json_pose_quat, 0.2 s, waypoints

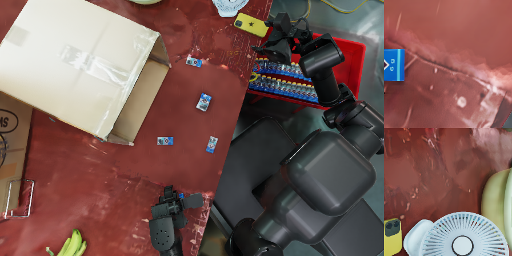R 461 -337 131, 78 21 -59, 27 -96 2, 105. L 213 358 13, -7 -11 -99, -86 51 0, 47. Camera 298 182 1181, 7 -7 -100, -70 -71 0
{"right": {"position": [0.461, -0.337, 0.131], "rotation": [0.054, -0.882, -0.125, -0.451], "gripper": 0.105}, "left": {"position": [0.213, 0.358, 0.013], "rotation": [0.055, 0.494, -0.867, 0.030], "gripper": 0.047}}

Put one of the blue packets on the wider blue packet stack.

{"left": {"position": [0.213, 0.358, 0.010], "rotation": [0.054, 0.494, -0.867, 0.030], "gripper": 0.046}}
